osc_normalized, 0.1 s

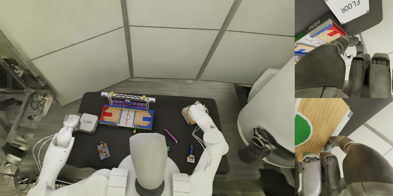R 655 -317 69, 29 34 -89, -40 89 21, 0, tips -41 -88 188, -40 -90 188, -28 -73 99, -8 -77 94, 10 -84 84. L 409 495 216, 48 13 -87, 84 21 50, 0, tips -41 90 185, -42 95 185, -28 77 99, -7 79 94, 11 85 83. Camera -85 15 1320, 54 2 -84, 7 -100 2

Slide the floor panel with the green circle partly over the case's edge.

[-0.026, -0.015, 0.003, 0.000, 0.000, 0.000, 1.00, 0.000, 0.000, 0.000, 0.000, 0.000, 0.000, 0.000, 0.000, 0.000, 0.000, 0.000, 0.000, 0.000, 0.000, 0.000, 0.000, 0.000, 0.000, 0.000, 0.000, 0.000, 1.00, 0.000, 0.000, 0.000, 0.000, 0.000, 0.000, 0.000, 0.000, 0.000, 0.000, 0.000, 0.000, 0.000, 0.000, 0.000]
